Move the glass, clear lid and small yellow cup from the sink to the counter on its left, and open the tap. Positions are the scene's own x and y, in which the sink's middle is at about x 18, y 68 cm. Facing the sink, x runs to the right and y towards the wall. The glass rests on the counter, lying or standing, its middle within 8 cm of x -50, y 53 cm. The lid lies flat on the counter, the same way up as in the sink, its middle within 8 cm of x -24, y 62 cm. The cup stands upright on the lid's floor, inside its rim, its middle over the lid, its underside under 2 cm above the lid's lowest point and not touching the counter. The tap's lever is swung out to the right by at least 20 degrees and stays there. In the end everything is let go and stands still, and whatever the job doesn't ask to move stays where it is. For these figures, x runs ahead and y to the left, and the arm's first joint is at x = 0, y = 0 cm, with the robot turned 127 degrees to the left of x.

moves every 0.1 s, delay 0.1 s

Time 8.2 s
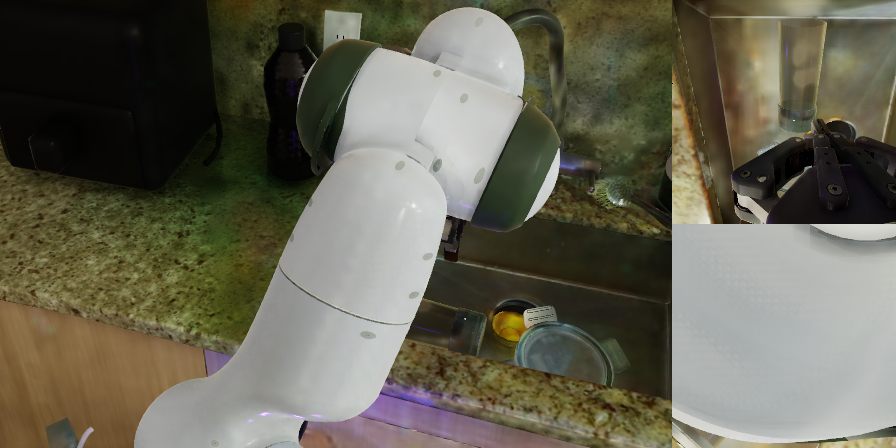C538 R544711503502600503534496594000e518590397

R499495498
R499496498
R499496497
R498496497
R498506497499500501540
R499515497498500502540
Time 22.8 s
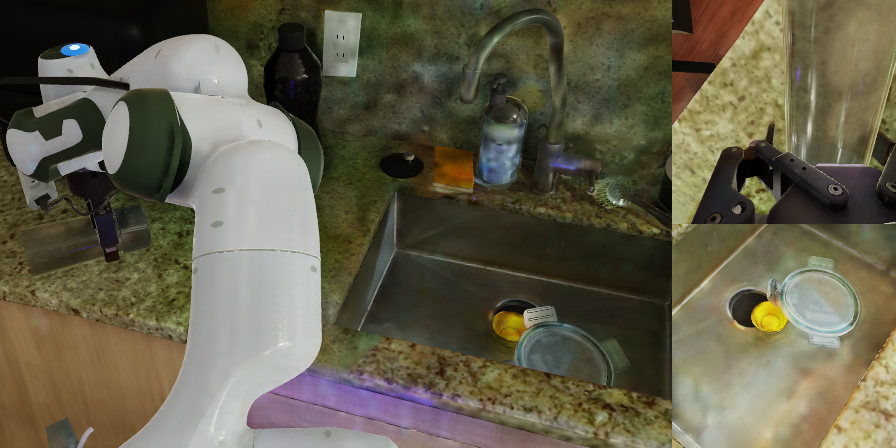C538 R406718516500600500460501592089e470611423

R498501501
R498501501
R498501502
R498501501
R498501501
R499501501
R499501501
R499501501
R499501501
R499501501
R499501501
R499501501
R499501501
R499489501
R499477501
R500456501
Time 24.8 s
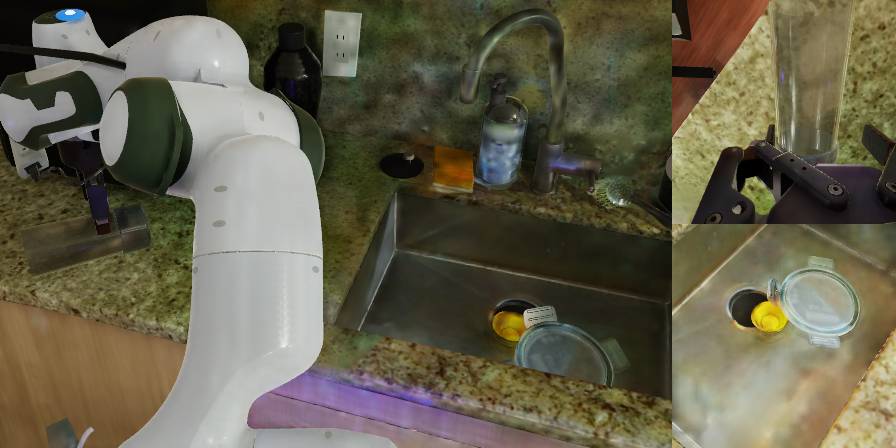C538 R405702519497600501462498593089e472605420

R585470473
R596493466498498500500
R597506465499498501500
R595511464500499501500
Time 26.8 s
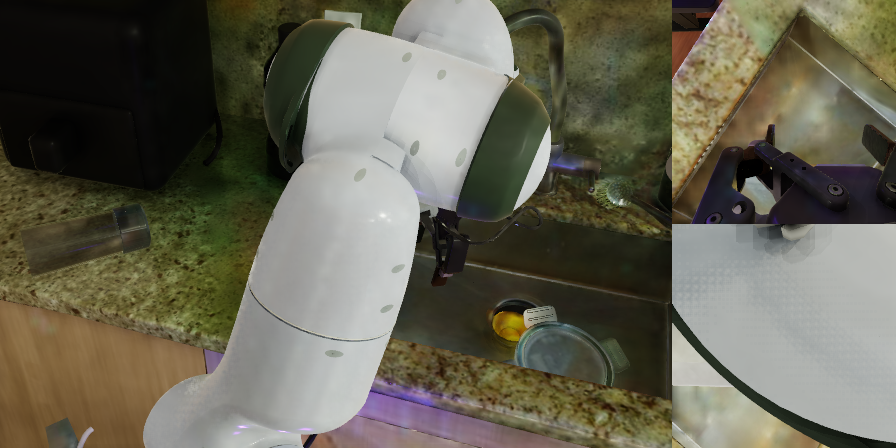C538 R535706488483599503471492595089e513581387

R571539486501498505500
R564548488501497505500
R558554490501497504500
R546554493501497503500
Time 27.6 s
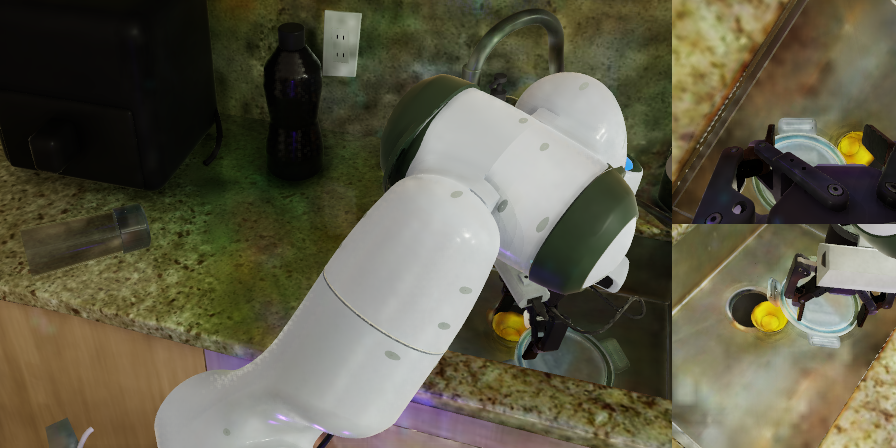C538 R567732477476597505474489596089e534597390

R514518500500496498500
R510511500500496498500
R508506500500496498500
R507503500500495498500
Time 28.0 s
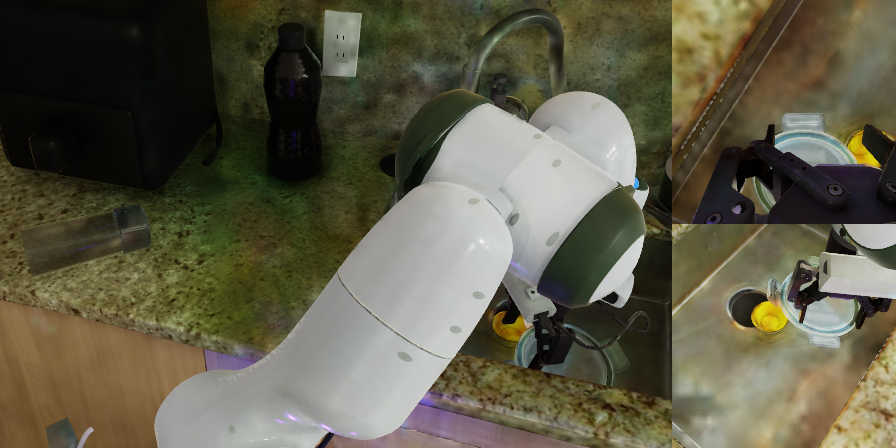C538 R569737477475597505474488596089e536601392

R506501499499495498500
R506501499499495498500
R505502498499495498500
R503502498499496499500
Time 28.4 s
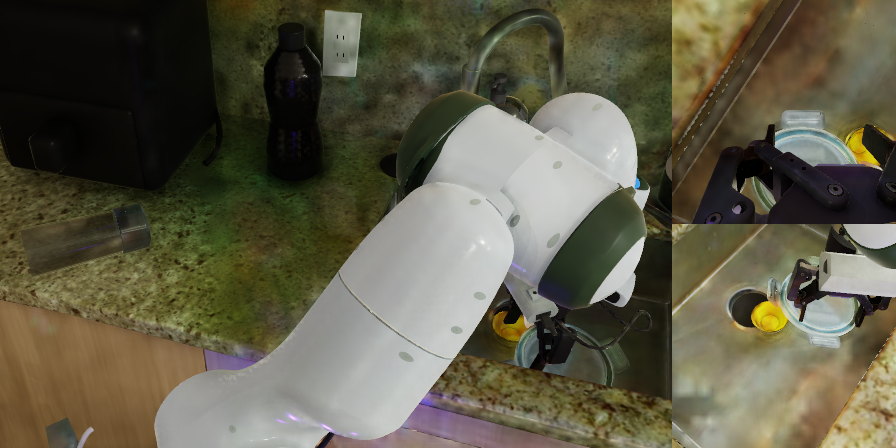C538 R570737477476597505473488595089e537602392

R502502499
R500501499
hold
hold
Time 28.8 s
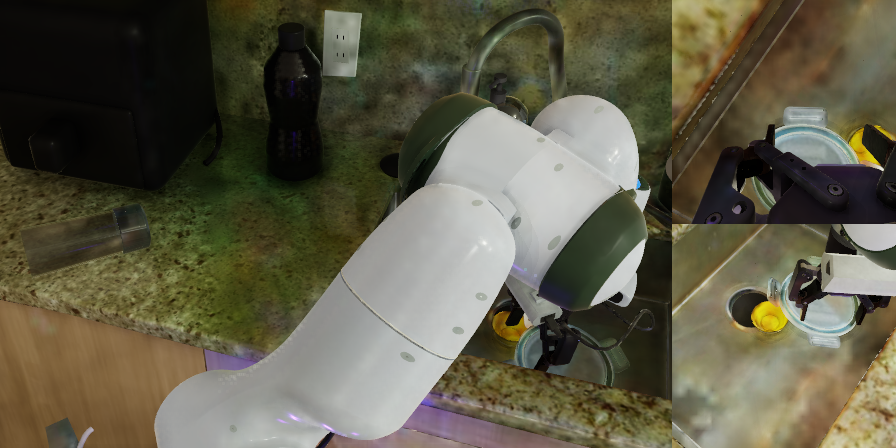C538 R571738477477597504470489595089e537602392

R498499499
R499498499
hold
hold
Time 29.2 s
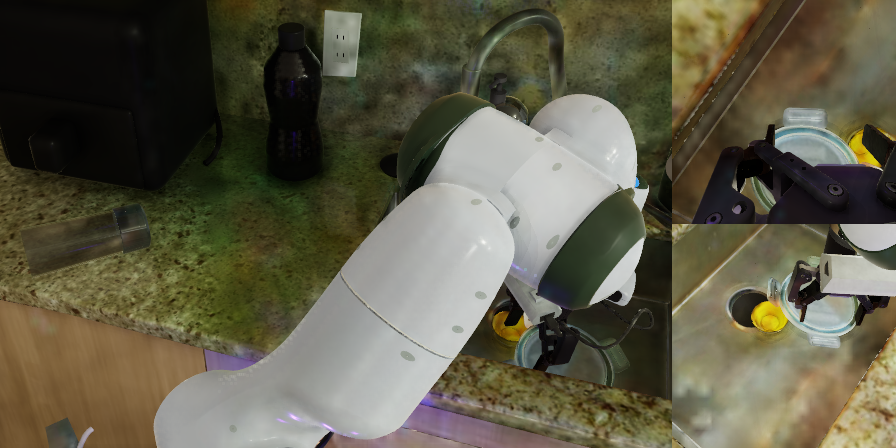C538 R571738477477597504469489595089e537603392

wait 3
R501509499
R503520499
R501529499
R500536501501500499500
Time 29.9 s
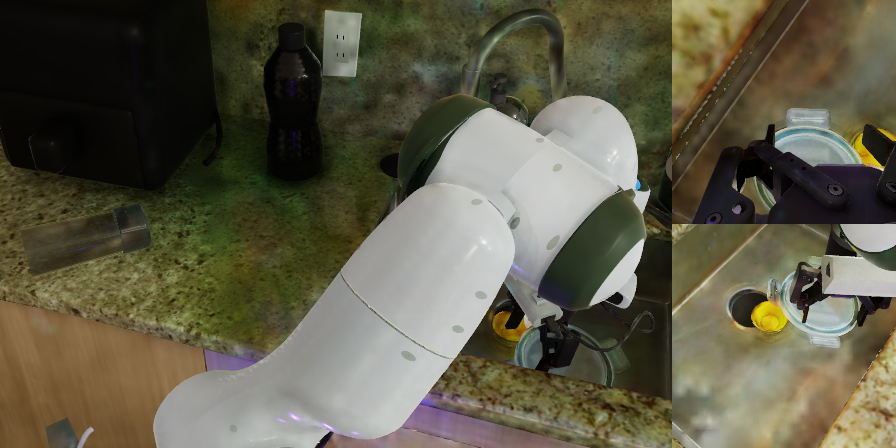C538 R571740476476597503470490595089e537603393

R500536504
R499533507503500498500
R499527507503500498500
R500523507503500498500
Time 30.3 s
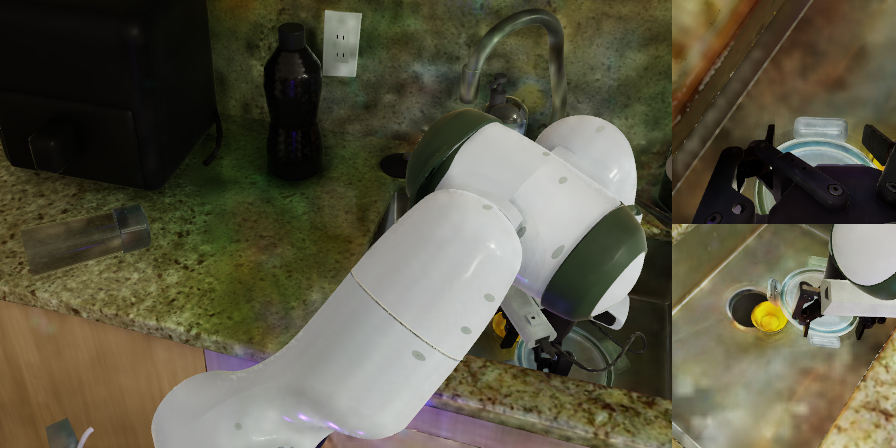C538 R570749475476597502469491595089e539608395

R500518506502500498500
R501515506502500498500
R501513506503500498500
R501512506503501498500
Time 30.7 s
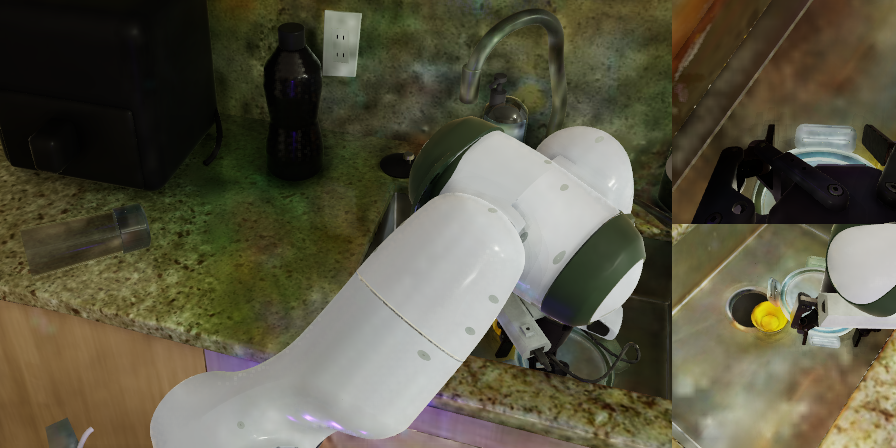C538 R569753475476597501469491595089e540611396

R502510506503501498500
R502507505502501498500
R503505505502500498500
R503504506502500498500
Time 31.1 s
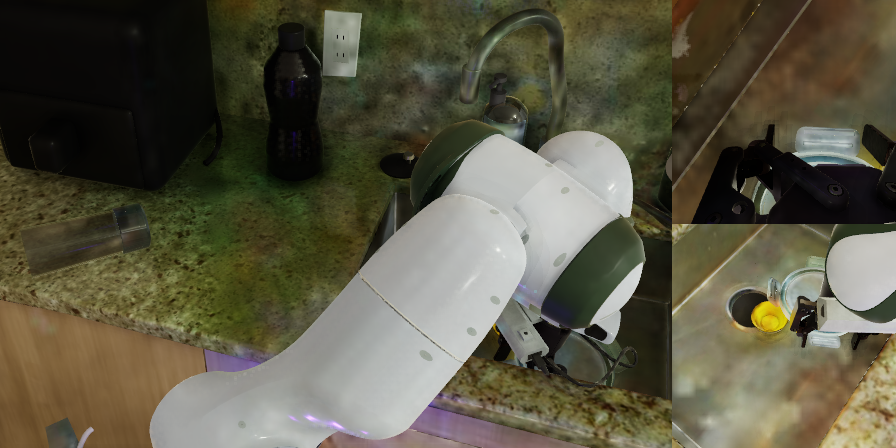C538 R568755475476597502469491595089e540612397

R503504506502501498500
R502504505
R502504504
R501503503
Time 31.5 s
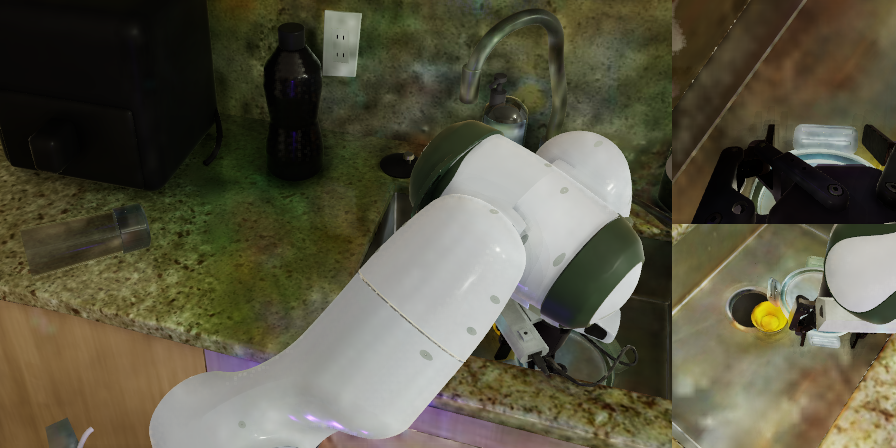C538 R569755476477597503469490594089e540612397

R500502501
hold
hold
hold
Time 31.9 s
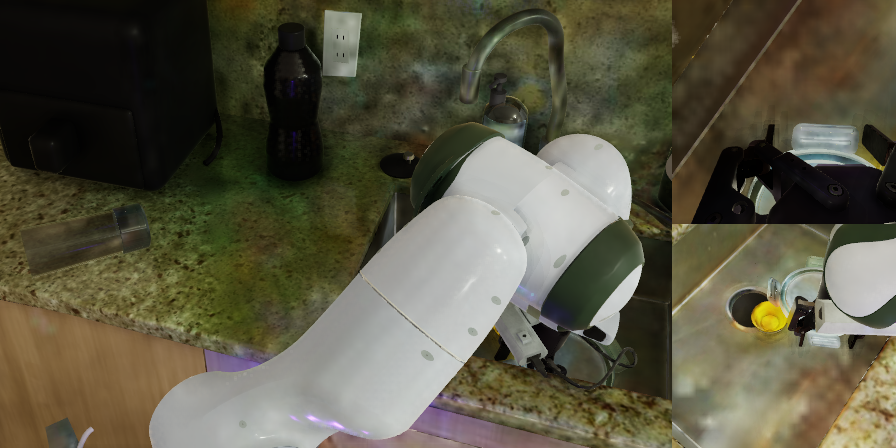C538 R569756476477597503469489594089e540613397

hold
R500499500500500500460
R500499500500500500460
R500499500500500500460
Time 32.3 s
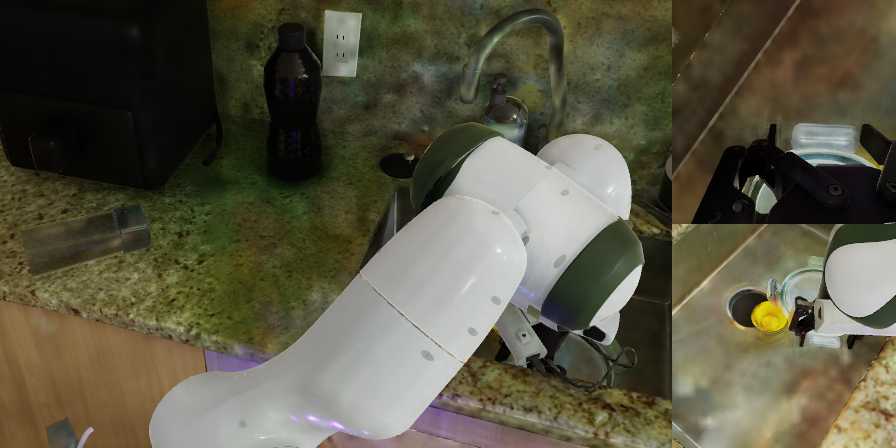C538 R569756476478597503469490595081e540613397

R500499500500500500460
R500499500500500500460
R500499499500500500460
R500499499500500500460
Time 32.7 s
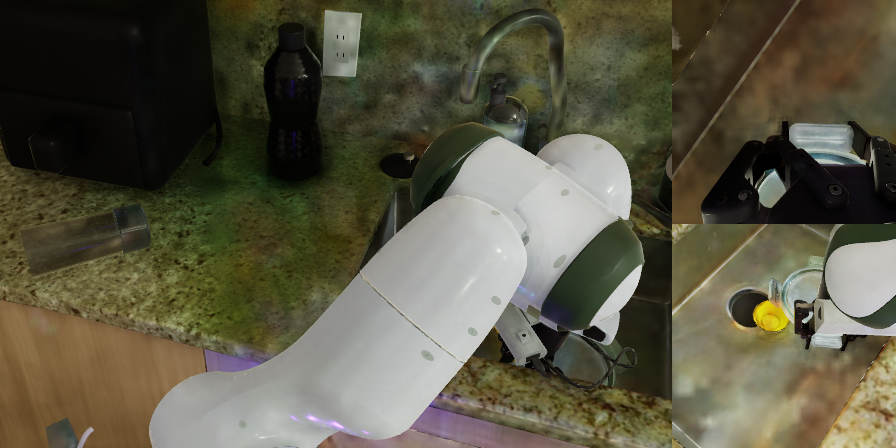C538 R569756476478597503469490595063e540613397

R500499499500500500460
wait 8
R500492501
R500485503
R500470506
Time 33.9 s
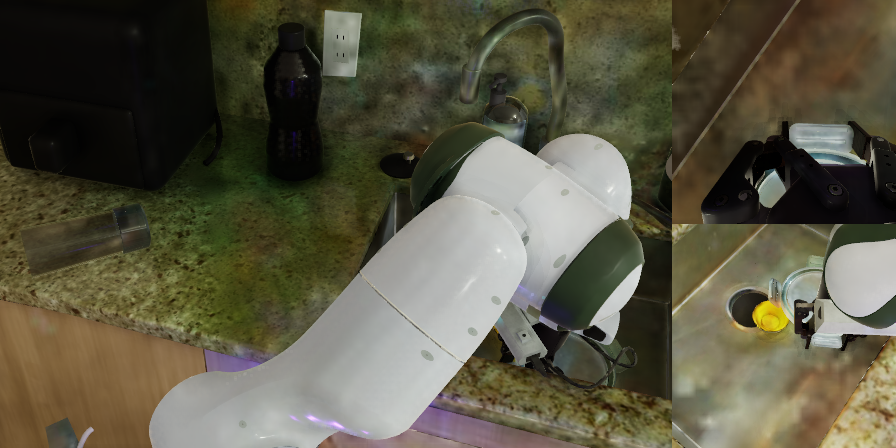C538 R569756476478597504469490595063e540612397

R499457508
R495438508
R493424507498499502490
R490412505496498502490
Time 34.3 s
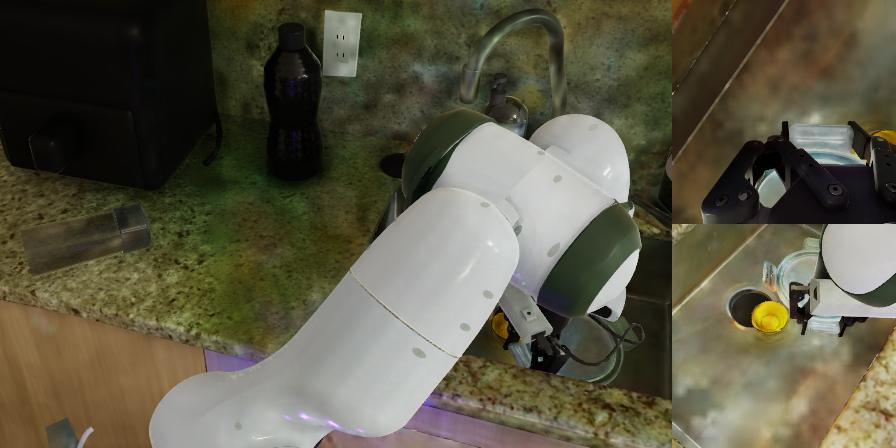C538 R571745480480598504469489594063e537607396

R488406502495498503490
R473410503495498503490
R459416505495498503490
R437436509495498502490
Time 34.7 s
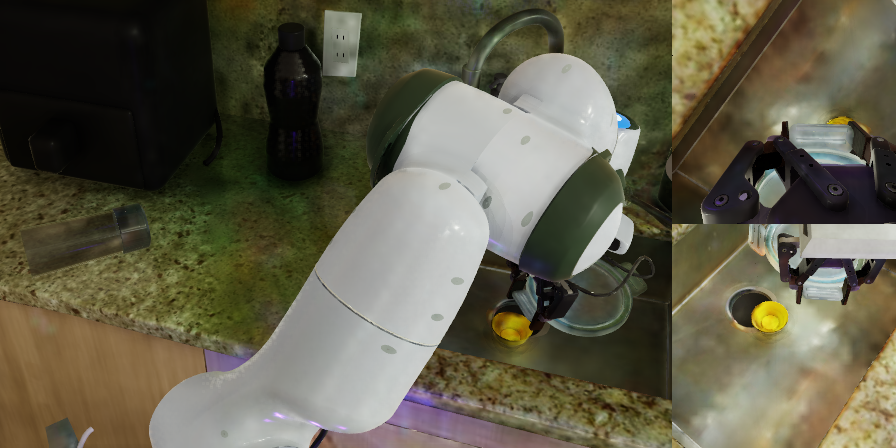C538 R569719483482598500466494594063e529595392

R420455510495498502490
R408475510495498502490
R404488508494498502490
R405495507494498502490
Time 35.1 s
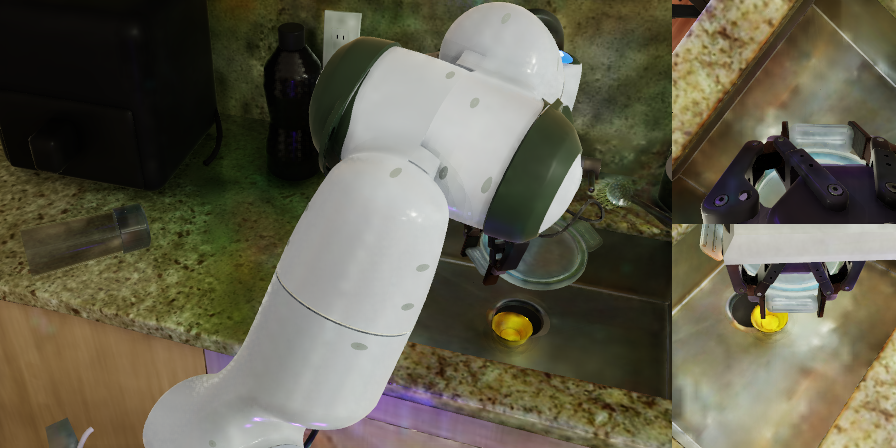C538 R548705489483598496464498593063e519586391

R408497507494498502490
R410496508495498501490
R412495509495498501490
R412495510495498500490
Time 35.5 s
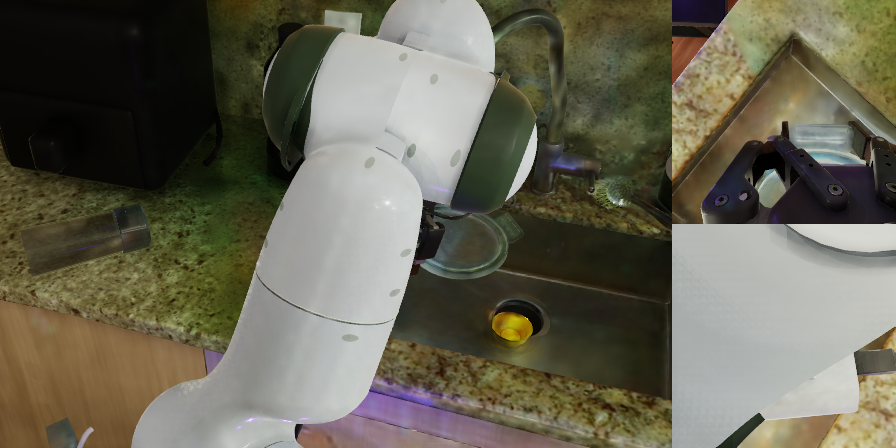C538 R520705493483598491462502592063e510584395

R413495510494498500490
R414496510495498500490
R415496512496498500490
R418498515497499501490
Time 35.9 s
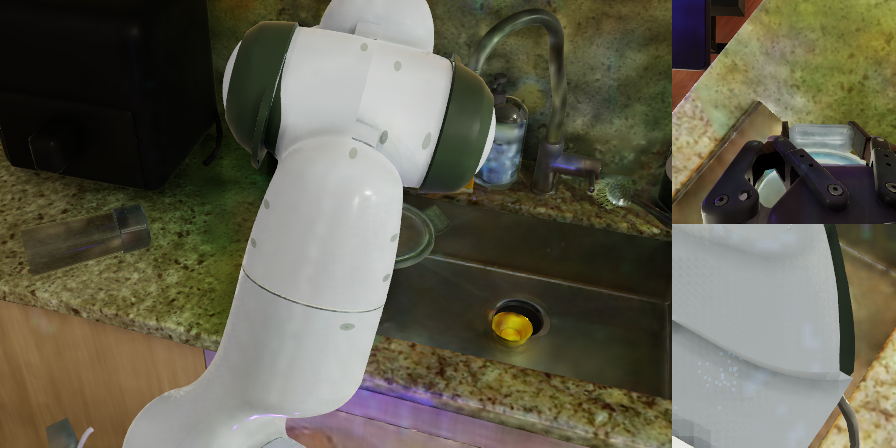C538 R492705497484598487460505592063e503584398

R420501518
R429507518
R437513518
R449519517
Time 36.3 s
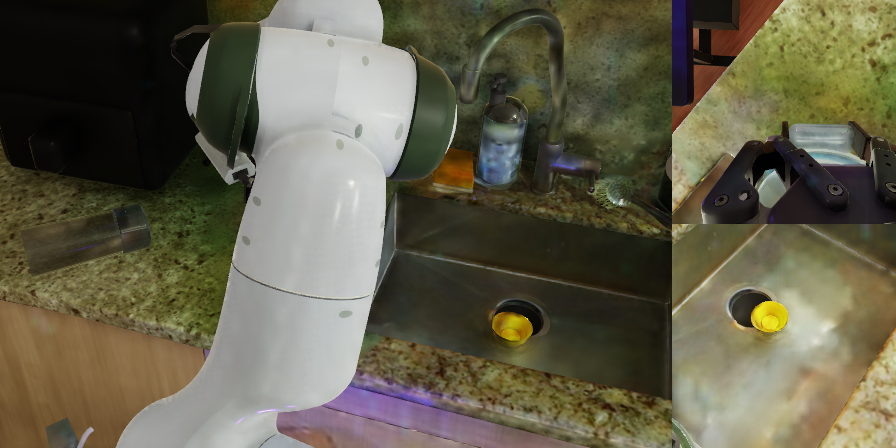C538 R468704500485598486460506591063e497586403

R458522517
R467524517
R473525517
R479524516
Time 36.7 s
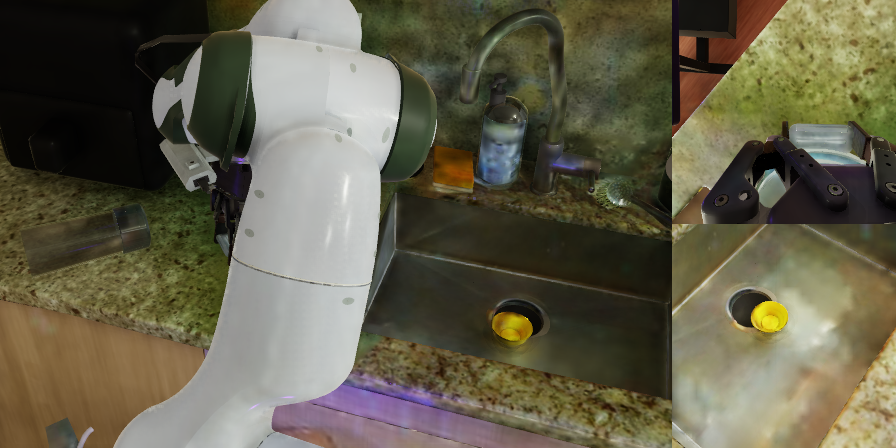C538 R456710502485598485459508591063e494590408

R484522514
R488520513
R490518512
R491515511
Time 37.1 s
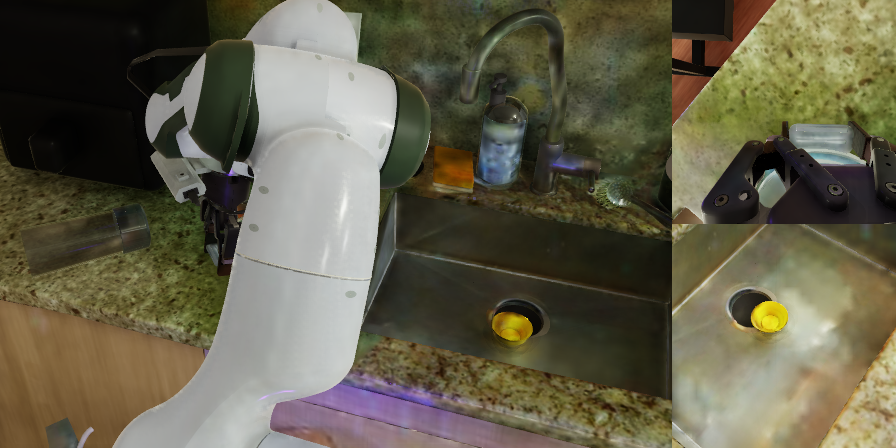C538 R452716504484597485460508591063e493594412

R492513511
R493512510
R494511510
R495508509500500501526
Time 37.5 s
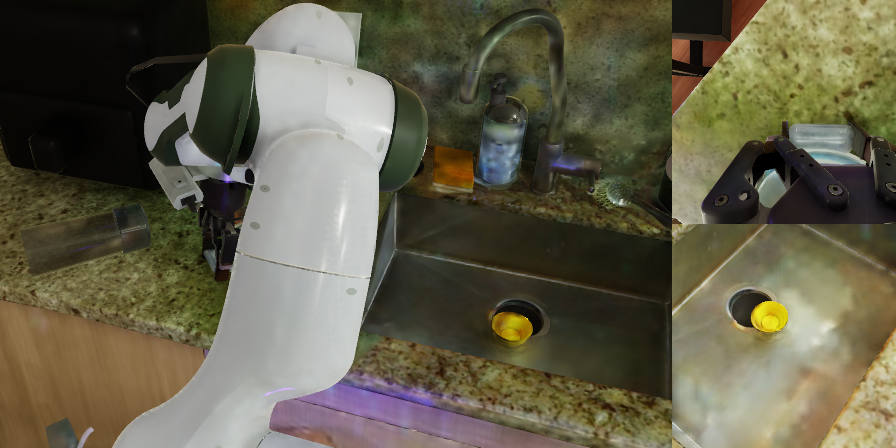C538 R450719505484597485460508591063e493596414

R495506509500500501526
R496504508500500501526
R496503508500500501519
R497504507500500501509
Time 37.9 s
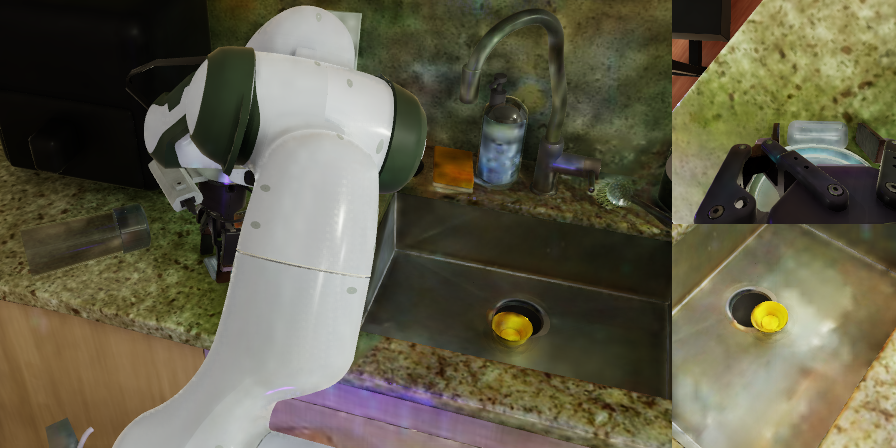C538 R450720505484597485460508591085e493597414

R497504507
R497504505
R497504504
R498502502
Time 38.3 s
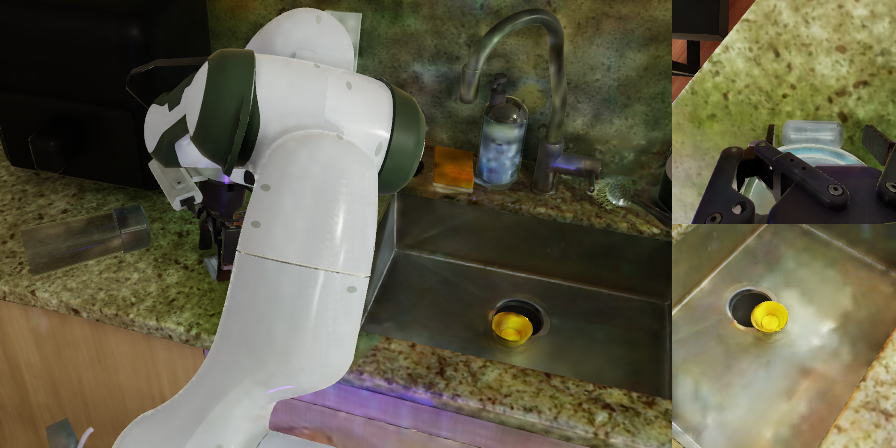C538 R450721506483597485460507591089e493598415

hold
hold
R501498498
R502497495
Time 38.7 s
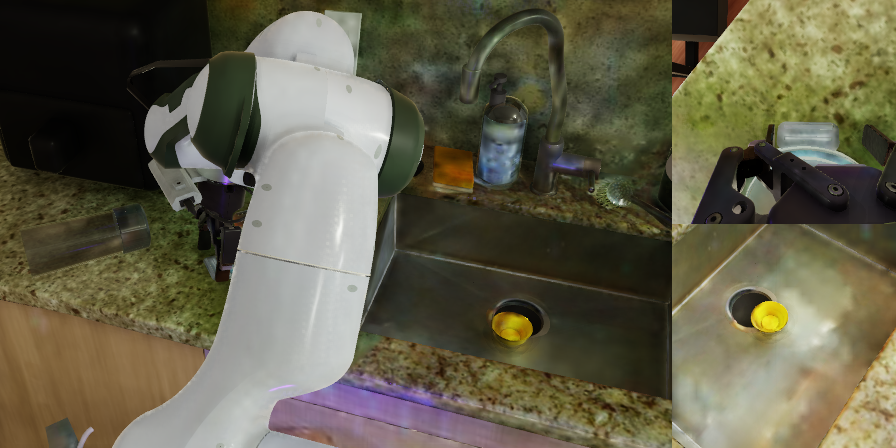C538 R449721507483597485460507591089e493599416

R502496493
R502496492
R502496492
R502496493
R502496492
R502496493
R502496492
R502496493
R502497494
R502497496
R501499498
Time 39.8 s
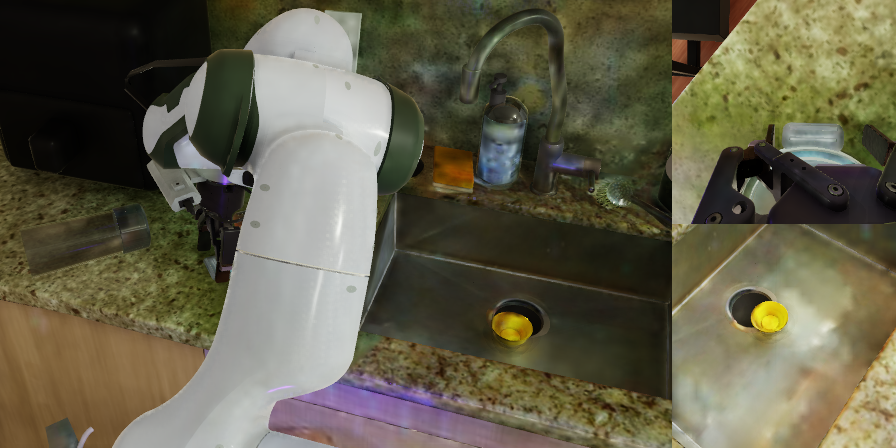C538 R449721506484597485459507591089e493598415

hold
hold
R498501501
R497500501
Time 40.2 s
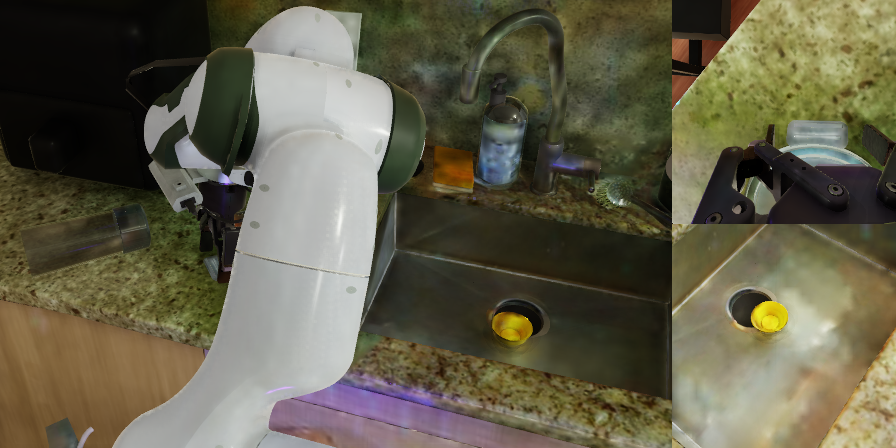C538 R450720505484597485460508591089e493597415

R497500502
R498500502
R498500502
R499500502
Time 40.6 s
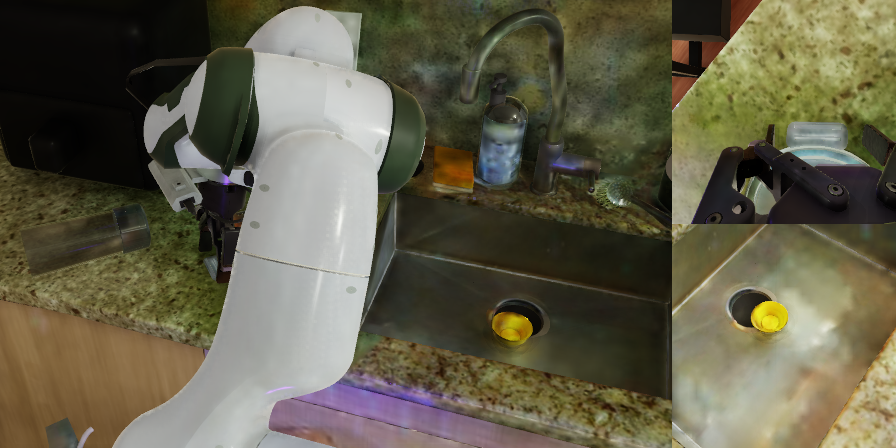C538 R450720505483597484460508591089e493597415

R499501502
R499501502
R499501502
R499501502
R499501502
R500501502
R500501502
R501490504
R503478505
R513463506
R524450504500499499500
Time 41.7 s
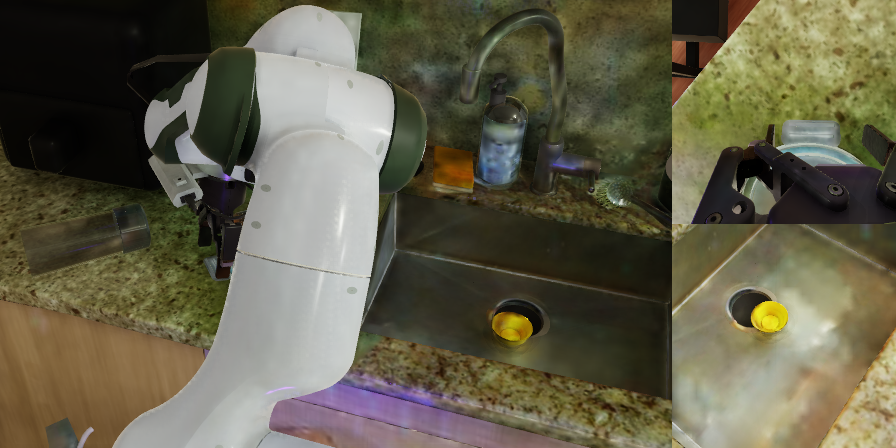C538 R450718507482597486460506591089e493597414

R549455499501495496500
R568465494503491495500
R581481488503489494500
R588494483504488493500
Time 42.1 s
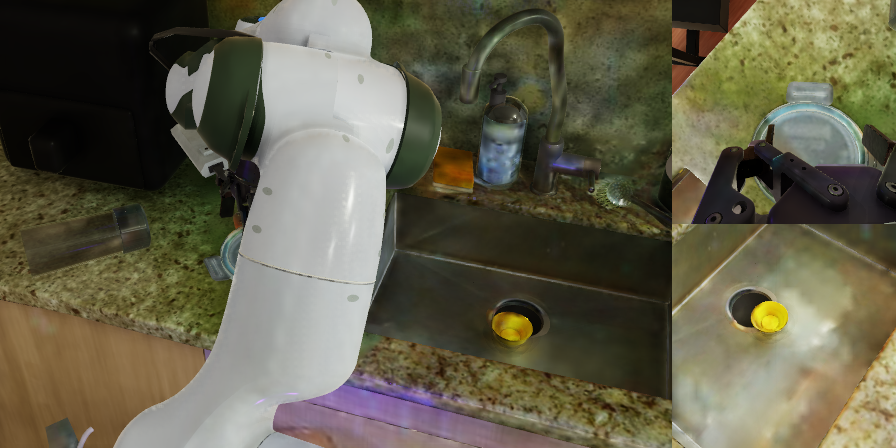C538 R462706510483598489455503589089e496592410

R591502480504487492500
R591504481505486491500
R590503484507485490500
R588502485507485490500
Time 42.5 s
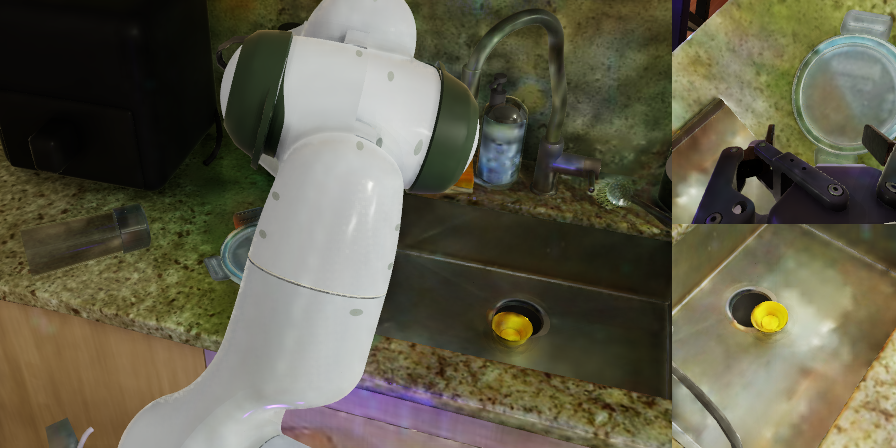C538 R489706507488599491445501583089e503589404

R588501485507485490500
R587500485507486491500
R587500486507486491500
R587501486507485491500
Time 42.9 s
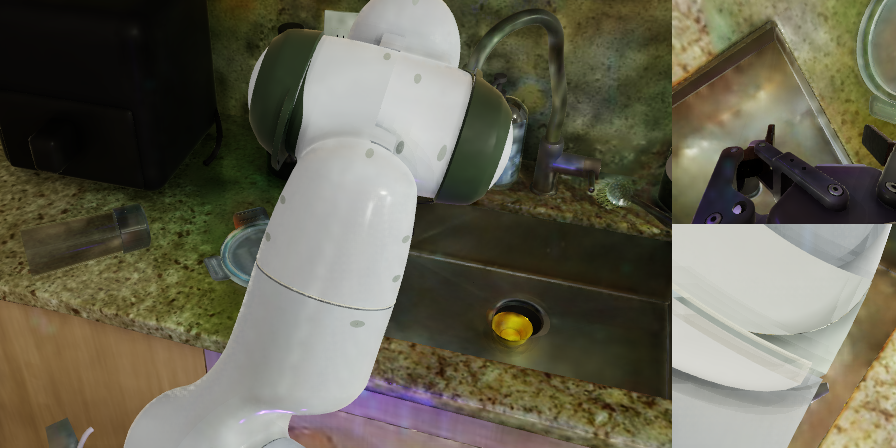C538 R516708505494600497434498575089e509588400

R586504487507485491500
R585507488507485491500
R582518491506485491500
R578529495506485491500
